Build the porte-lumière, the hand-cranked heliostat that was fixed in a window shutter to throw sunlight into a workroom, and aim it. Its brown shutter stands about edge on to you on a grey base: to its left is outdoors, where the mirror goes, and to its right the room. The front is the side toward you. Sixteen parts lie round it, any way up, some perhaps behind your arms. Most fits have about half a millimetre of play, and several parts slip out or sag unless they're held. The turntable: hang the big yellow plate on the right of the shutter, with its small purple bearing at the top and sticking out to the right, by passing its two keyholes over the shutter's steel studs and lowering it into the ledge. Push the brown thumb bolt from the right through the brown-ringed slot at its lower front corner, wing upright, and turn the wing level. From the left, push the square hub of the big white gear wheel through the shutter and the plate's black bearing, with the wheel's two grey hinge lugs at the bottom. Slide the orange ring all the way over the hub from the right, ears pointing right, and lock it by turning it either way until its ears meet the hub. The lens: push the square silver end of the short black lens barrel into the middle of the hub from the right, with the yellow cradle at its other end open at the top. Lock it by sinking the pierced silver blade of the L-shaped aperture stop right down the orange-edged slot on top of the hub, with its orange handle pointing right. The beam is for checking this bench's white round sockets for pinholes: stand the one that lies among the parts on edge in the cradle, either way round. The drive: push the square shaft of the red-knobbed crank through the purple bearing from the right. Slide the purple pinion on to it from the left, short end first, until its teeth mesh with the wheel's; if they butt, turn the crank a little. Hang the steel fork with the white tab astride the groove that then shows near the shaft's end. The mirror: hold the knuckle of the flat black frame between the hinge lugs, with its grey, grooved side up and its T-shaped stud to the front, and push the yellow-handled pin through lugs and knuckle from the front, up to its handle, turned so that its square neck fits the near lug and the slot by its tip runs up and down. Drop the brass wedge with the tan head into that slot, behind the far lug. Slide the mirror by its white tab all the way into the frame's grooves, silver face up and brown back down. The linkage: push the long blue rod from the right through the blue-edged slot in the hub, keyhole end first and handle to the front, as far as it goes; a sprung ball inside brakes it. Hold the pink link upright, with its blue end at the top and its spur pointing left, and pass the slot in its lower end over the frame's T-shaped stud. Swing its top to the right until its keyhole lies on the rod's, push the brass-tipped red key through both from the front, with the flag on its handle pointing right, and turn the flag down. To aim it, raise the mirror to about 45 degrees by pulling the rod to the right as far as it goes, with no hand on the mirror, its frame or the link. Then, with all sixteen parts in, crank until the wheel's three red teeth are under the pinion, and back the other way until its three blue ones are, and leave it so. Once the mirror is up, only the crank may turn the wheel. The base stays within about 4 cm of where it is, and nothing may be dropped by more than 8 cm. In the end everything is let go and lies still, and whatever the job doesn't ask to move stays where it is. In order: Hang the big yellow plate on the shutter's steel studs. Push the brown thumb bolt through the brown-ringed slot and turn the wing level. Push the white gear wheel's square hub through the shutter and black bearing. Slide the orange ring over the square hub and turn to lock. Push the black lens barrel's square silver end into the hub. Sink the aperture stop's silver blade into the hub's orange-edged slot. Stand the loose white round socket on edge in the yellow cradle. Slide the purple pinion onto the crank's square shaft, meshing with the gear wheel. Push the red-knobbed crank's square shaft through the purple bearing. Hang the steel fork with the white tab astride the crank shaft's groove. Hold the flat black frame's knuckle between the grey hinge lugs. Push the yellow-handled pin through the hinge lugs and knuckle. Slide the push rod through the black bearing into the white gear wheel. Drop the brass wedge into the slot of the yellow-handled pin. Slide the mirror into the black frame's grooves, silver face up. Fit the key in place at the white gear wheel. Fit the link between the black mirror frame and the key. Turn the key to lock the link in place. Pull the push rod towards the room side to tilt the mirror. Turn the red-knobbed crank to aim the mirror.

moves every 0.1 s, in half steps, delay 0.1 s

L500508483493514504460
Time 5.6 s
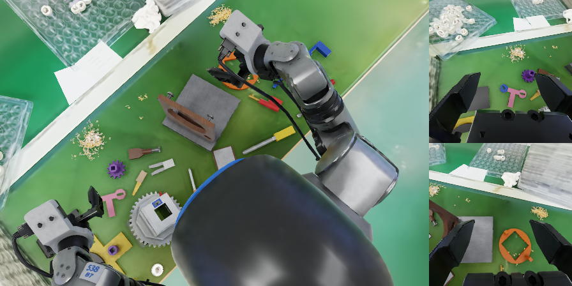C579 R504653330431562539550501587082e557640284 L433659258466562570587494548082e479646206

L498518465486526506460
L500522455482536507473
L502518458485538507492
L505514458485538507500
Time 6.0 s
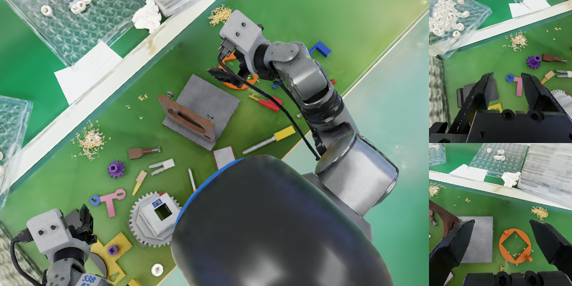C579 R504653330431562539550501587082e557640284 L433663251474568568594501534042e478643199

L505512458485538507500
L505510458483538506500
L505510458483538506500
L504510456483536506500
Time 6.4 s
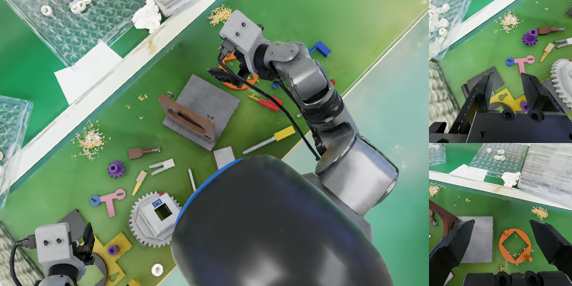C579 R504653330431562539550501587082e557640284 L435666244488576564599507510041e477638191

L504510456483536506500
L502508455483536506500
L502508455480536506500
L502510455480536506500
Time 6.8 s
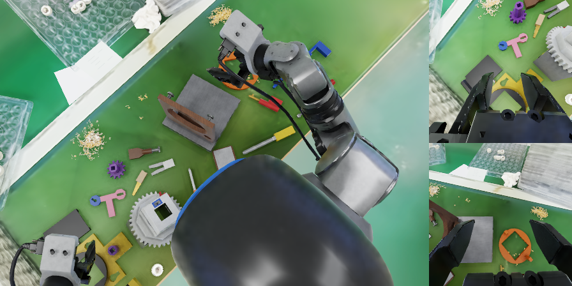C579 R504653330431562539550501587082e557640284 L437669236500583556598510485041e475633186

L504512453480536506500
L502514449480536506500
L500514449479536507500
L498514448479536507500e486462483
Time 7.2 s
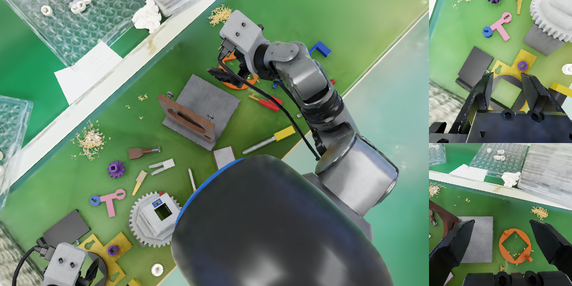C579 R504653330431562539550501587082e557640284 L439671229510589545592509461041e473628183

L499514446479536507500e484460485
L504514445480536506500
L504510453486534503500
L498504465490522504500
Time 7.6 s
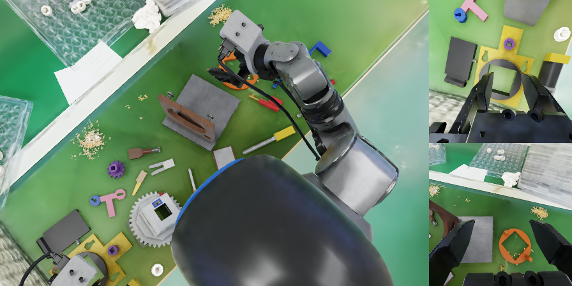C579 R504653330431562539550501587082e557640284 L440674220516594529580505440041e471623181

L497504466490518504500
L497502466489516503500e491474494
L495502468489516503500e487470496
L496500473493512501500
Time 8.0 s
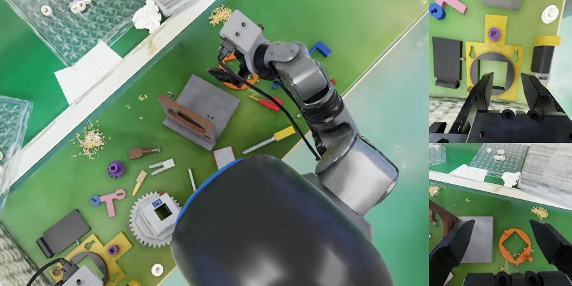C579 R504653330431562539550501587082e557640284 L440676214518596520570501429041e470620181

L498500484497508500500
L496502487
L496508490499502501500
L494510492
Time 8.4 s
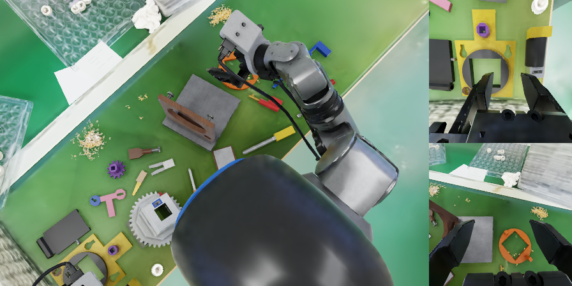C579 R504653330431562539550501587082e557640284 L441677211520596516566499425041e469618180

L493510493
L491504494
L490500496
L490496496
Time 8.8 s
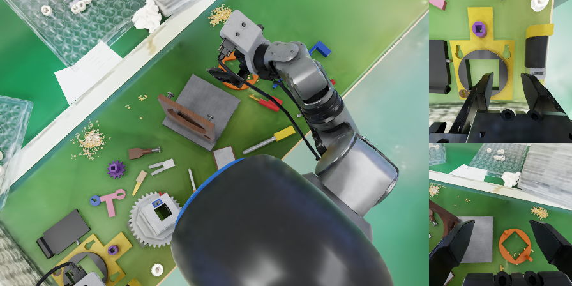C579 R504653330431562539550501587082e557640284 L442679211521596516565499424041e469619181

L490496496
L490496496
L490496496
L491496497
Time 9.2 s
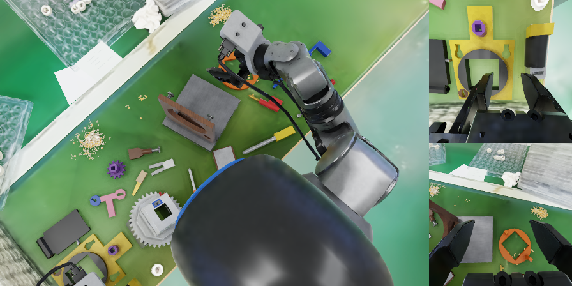C579 R504653330431562539550501587082e557640284 L442679211521596516565499424041e469619181

L494496497
L496498499
hold
hold
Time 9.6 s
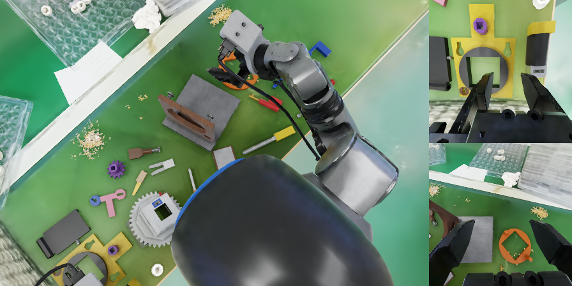C579 R504653330431562539550501587082e557640284 L441678210520597516566499425041e469619181

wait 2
L503510500501502501500
L503520500
L506530500
L508534500503502500500
L511534500
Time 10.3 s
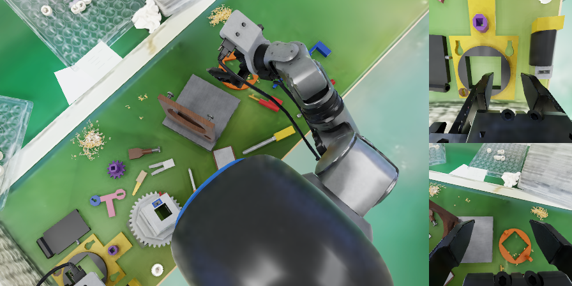C579 R504653330431562539550501587082e557640284 L440681211518597517566501425041e469621181

L510532501
L510526501
L508522500
L508516500
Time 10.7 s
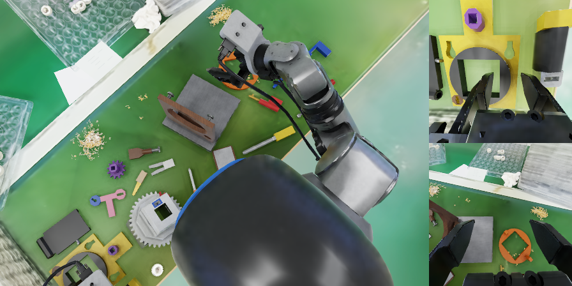C579 R504653330431562539550501587082e557640284 L441686211518597518566502424041e469623183

L507514501
L507510501
L507506501
L507504501499500499460
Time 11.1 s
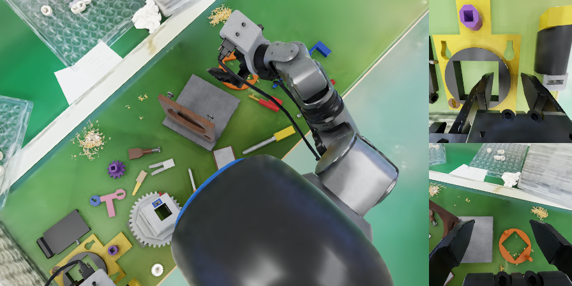C579 R504653330431562539550501587082e557640284 L441688211518597518565502424041e469624183

L507504501499500499460
L507504501500502497473
L507504501500502497473
L507502501500502497473
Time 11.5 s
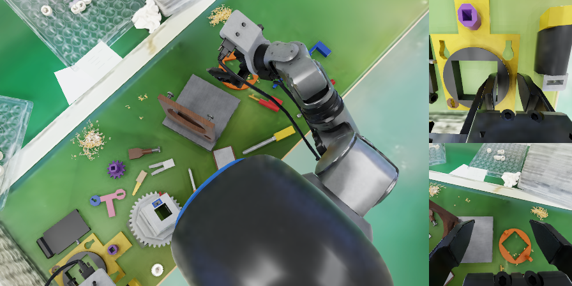C579 R504653330431562539550501587082e557640284 L441688211518597517566502425028e469624183

L506502500
L506502500
L506492500
L506480500
L501458501
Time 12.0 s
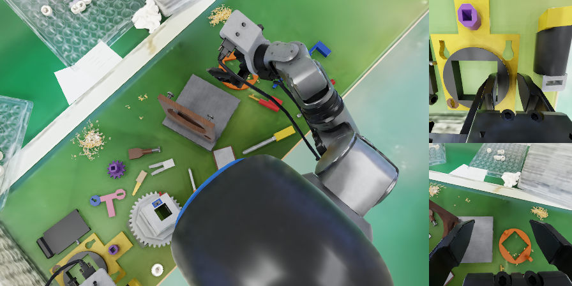C579 R504653330431562539550501587082e557640284 L442688211519597517565501424028e469624183

L493436504
L487448513506498506490
L487470516507498504490
L490486513506498503490
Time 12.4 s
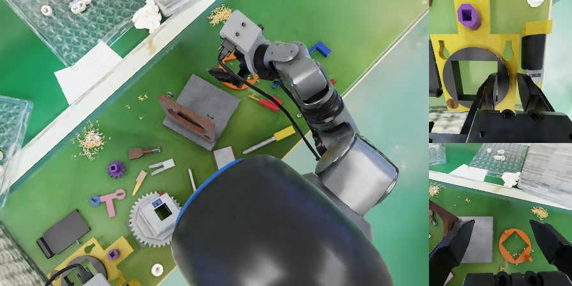C579 R504653330431562539550501587082e557640284 L443681210520597515564499424028e470620180

L490490507
L490490507
L492490506
L492492506
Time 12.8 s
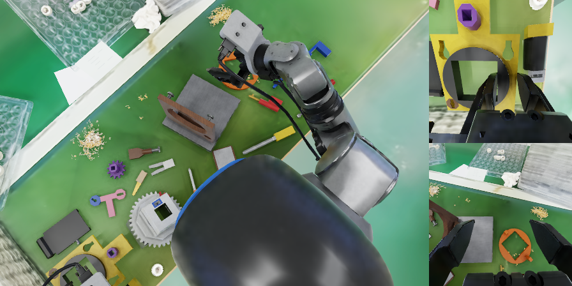C579 R504653330431562539550501587082e557640284 L443680210519597516565500424028e470620180

L494496503
hold
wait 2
R504506470493494504500 L499490507504502504490
R509514442489488509500 L500480514509504506490
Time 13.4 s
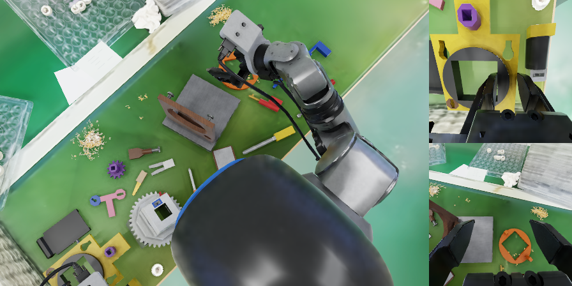C579 R504653329431562538550501587082e558640283 L442680211519597517565501424028e470619180

R509510433486488511500 L500476520510506507490
R516504438490488507500 L500470525513510507490
R526506436492488503500 L502468530514512508490
R532512436492486500500 L505466532516512510490
